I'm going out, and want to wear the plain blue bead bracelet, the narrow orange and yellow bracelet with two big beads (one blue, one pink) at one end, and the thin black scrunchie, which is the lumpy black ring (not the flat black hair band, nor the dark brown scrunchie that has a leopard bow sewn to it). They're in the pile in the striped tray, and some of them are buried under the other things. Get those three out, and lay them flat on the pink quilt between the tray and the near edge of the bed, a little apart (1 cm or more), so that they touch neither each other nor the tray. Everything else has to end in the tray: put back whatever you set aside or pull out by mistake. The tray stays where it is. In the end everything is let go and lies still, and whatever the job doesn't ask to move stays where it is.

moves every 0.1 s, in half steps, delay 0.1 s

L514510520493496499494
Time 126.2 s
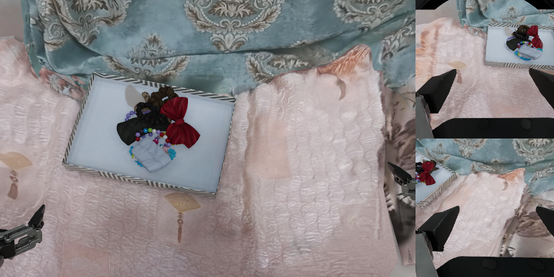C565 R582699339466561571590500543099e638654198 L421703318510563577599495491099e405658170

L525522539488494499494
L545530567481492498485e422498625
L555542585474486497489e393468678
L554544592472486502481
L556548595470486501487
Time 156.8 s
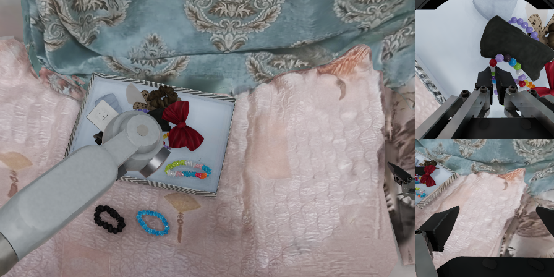C565 R582699339466561571590500543099e638654198 L457754366492593537563476574009e412660270

L500466504
L502486504
L503498501
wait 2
L480500500490502498492
L460500499482502495492
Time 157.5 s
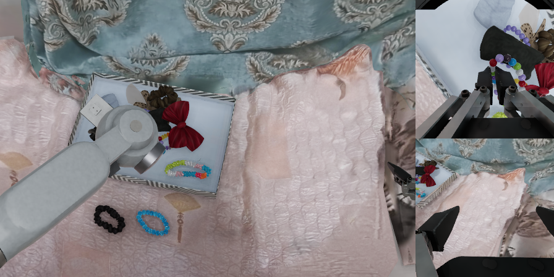C565 R582699339466561571590500543099e638654198 L457751366494593536563476574009e410658270

L426496506480500496492
L413500503476500496492
L414506500473500495492
L420506504473500495492
L436518505483498497492e518504514
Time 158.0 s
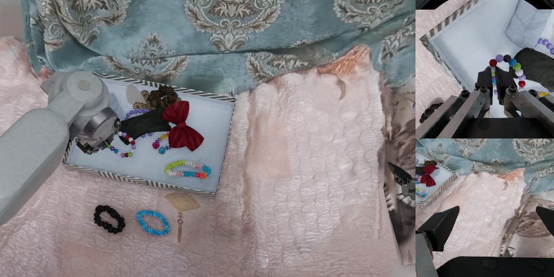C565 R582699339466561571590500543099e638654198 L441753365500599514565489575009e408654272

L451526508494496501492e512512503
L472536497
L486534498
L493520499500500500514
L495508498500500500512
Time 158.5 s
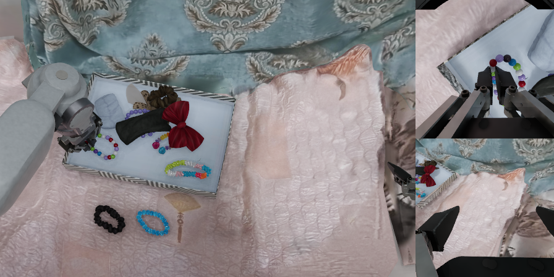C565 R582699339466561571590500543099e638654198 L432759365500600509564493576009e411655274

L500500500500500500510
hold
hold
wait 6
L500476500
L500452500
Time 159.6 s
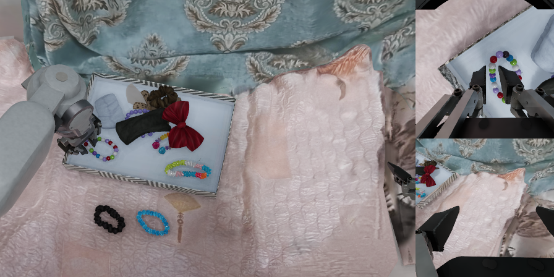C565 R582699339466561571590500543099e638654198 L432759365500600508564493577020e411655274

L514430507502508499500
L530424508503516501500
L538448506504534503500
L538472506504548503500
L536492501503552505500
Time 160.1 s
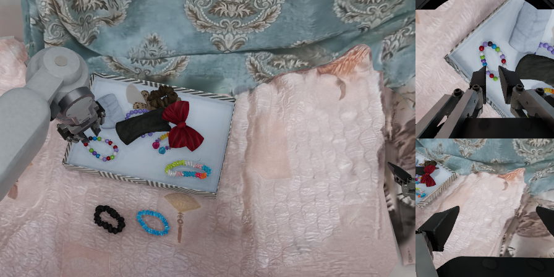C565 R582699339466561571590500543099e638654198 L438745365500600510580494560020e408649274

L537494505503552505500
L545496506503552505500
L547496507503550505500e504434538
L548498504502552504500e509388558
L534492506502552508500
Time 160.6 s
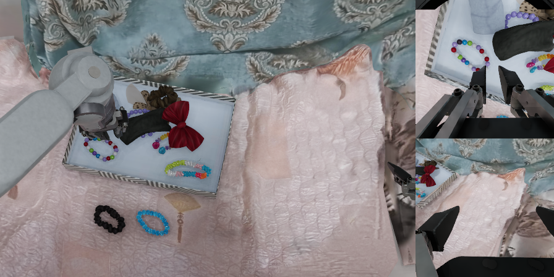C565 R582699339466561571590500543099e638654198 L450745366502599512598496522020e409641279

L529494504502552510500
L537496505502552510500
L537498503502552508500
L538498502502552508500
L535498504503550507500
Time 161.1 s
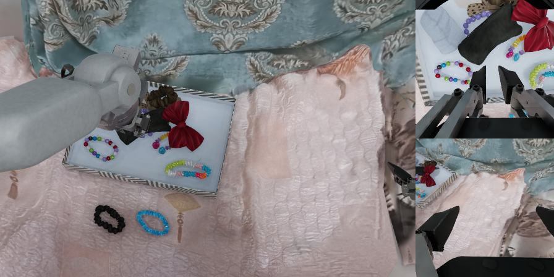C565 R582699339466561571590500543099e638654198 L462745367501599514596503474020e418620291

L543498502503550505500
L536498501500544504500e548460526
L532496503500536504500e552454526
L512494507503526505500
L507498506502518504500
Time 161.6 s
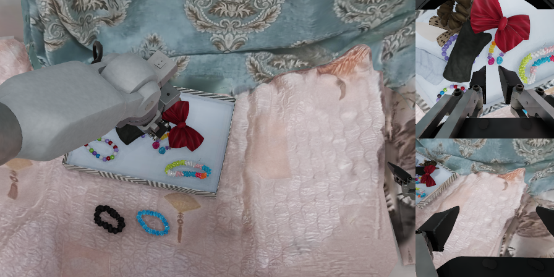C565 R582699339466561571590500543099e638654198 L472744367503599514578507438020e427612296

L503500501501508502500e519484507
L502498504e514486507
L495496503
hold
hold
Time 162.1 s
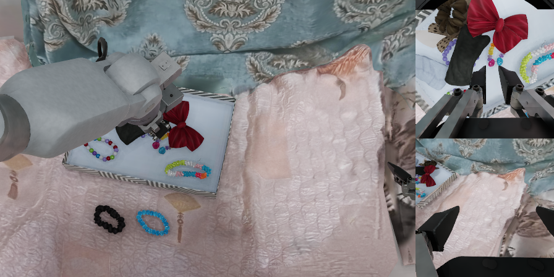C565 R582699339466561571590500543099e638654198 L473744367502599515575508434020e431611298

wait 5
L501530506
L502560510
L499568507
L495550509
L495538513
L498536510
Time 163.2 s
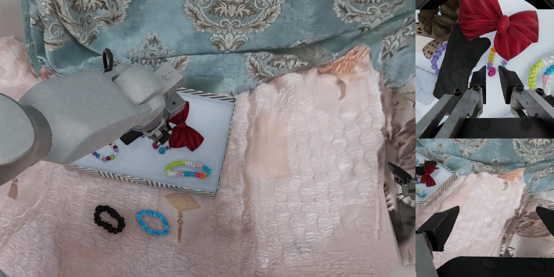C565 R582699339466561571590500543099e638654198 L473756369503599515575508434020e435619299

L499538507
L498524505500500500480
L497508504501500502480
L497500504501500502489
L500500500500500500494
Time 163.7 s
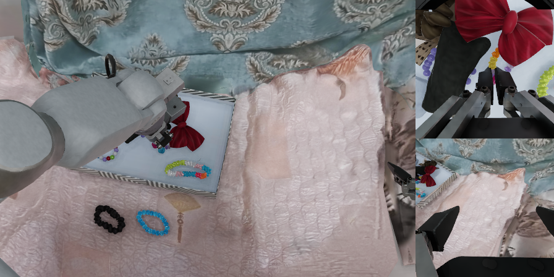C565 R582699339466561571590500543099e638654198 L473762370502599515575508434008e437624299

L500500500500500500494
L498500501500500500494
L496498497
L494494496
L471492480
L452494463
L457500465
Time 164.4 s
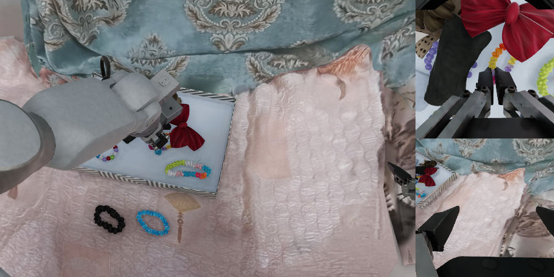C565 R582699339466561571590500543099e638654198 L467760366502599516575509435007e433621298

L470492465
L472482469
L462482471
L483492482e495476498
L491468485e494458496
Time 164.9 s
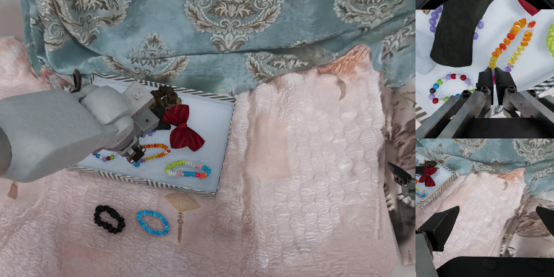C565 R582699339466561571590500543099e638654198 L460758360502599515575508434007e424615295

L485438483
L487452491
L497488495
L501504493
L500504496
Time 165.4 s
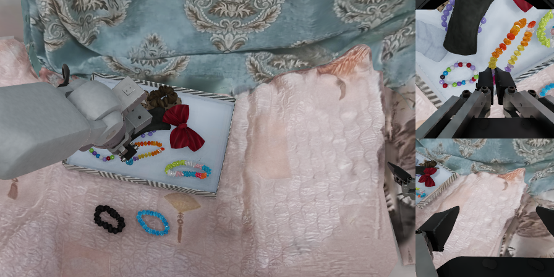C565 R582699339466561571590500543099e638654198 L458749358503599516575508434007e422607293

L501502497
L499502498
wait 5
L514492482
L528480465
L555478439499492498494
L572484422498484496494e501478497
L584494406495480494494e505488502
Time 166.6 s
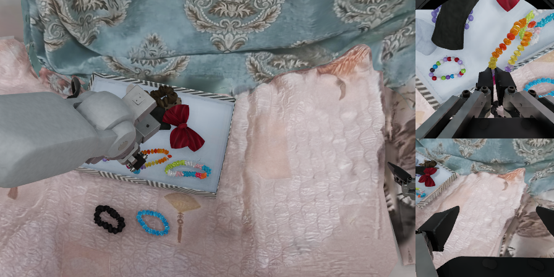C565 R582699339466561571590500543099e638654198 L464747350501599516579509439007e420605292

L582496406495478494494
L582498406497478493494
L582502402497476493494
L574518408496478495494
L568530419496482495494
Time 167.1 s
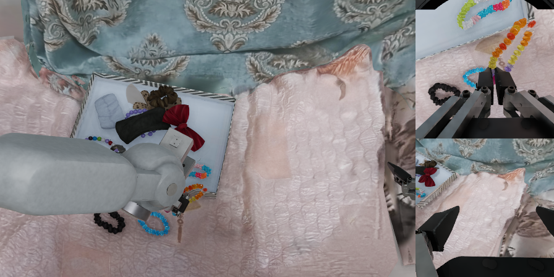C565 R582699339466561571590500543099e638654198 L483747328503599514591503458007e421607293

L544550448498490496494e507570506
L524566471e503578501
L509558487
L505542497
L502528504
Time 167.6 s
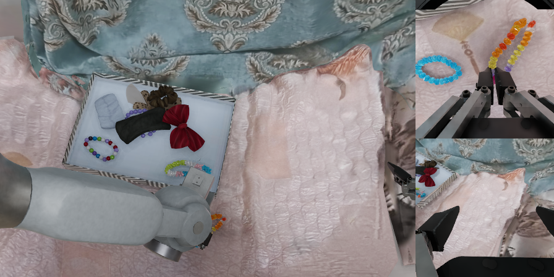C565 R582699339466561571590500543099e638654198 L492760318504599513593501464007e424622294

L498526501e495530494
L499514503500500500516e492522493
L498504501500500500516
L500498504502500499513
hold
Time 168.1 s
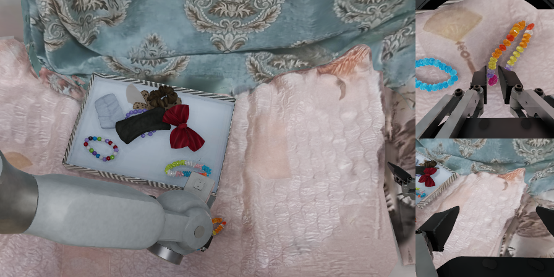C565 R582699339466561571590500543099e638654198 L492764318504599512593501463020e424625294

hold
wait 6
L500476500
L500452500
L496420500
L489404496
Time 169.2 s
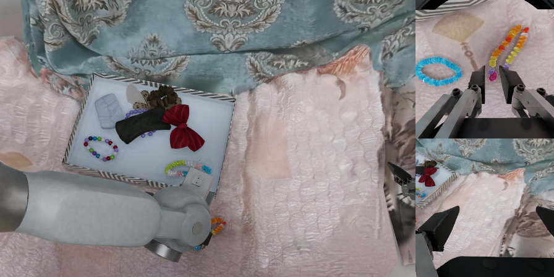C565 R582699339466561571590500543099e638654198 L491757318504599513593501464022e421621292

L463404495500502500519e435448460
L438414494500502500519e420450442
L418428494500500500532
L416434495500500500522
L407440495499500503532
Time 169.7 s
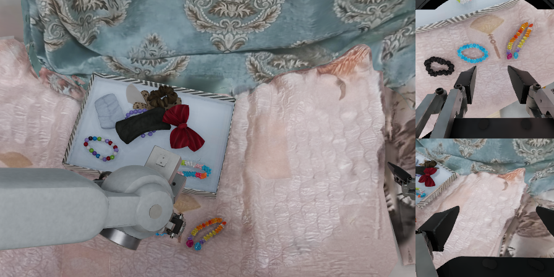C565 R582699339466561571590500543099e638654198 L477735318504599513593501464052e405606280

L410438496500500500522
L421446497500500500527
L429454495500500500517e470448441
L452466496500500500516e489448463
L460474499501500502509
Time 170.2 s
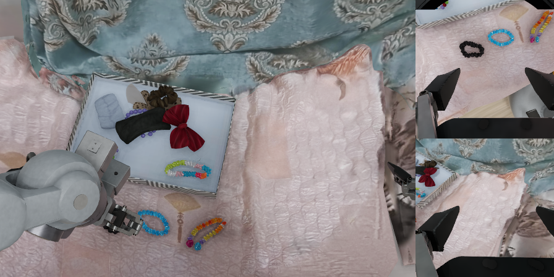C565 R582699339466561571590500543099e638654198 L457722317504599513593500464092e392595263

L481488498499500503505
L493498499e504488500
hold
hold
hold
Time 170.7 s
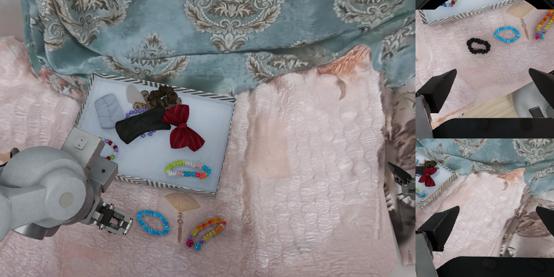C565 R582699339466561571590500543099e638654198 L454719316503599513593501464098e392591260

hold
hold
hold
hold
hold
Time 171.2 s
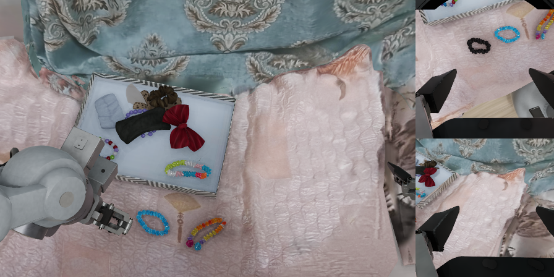C565 R582699339466561571590500543099e638654198 L453719316503599512593502464098e392591260

hold
hold
hold
hold
hold
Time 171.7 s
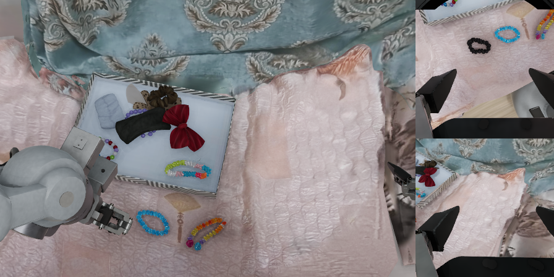C565 R582699339466561571590500543099e638654198 L453719317503599512593502464098e392591260

hold
hold
hold
hold
hold
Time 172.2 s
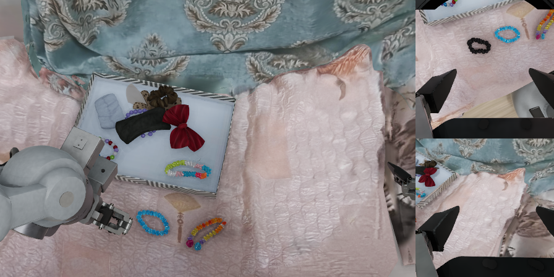C565 R582699339466561571590500543099e638654198 L453719317503599512593502464098e392591260

done
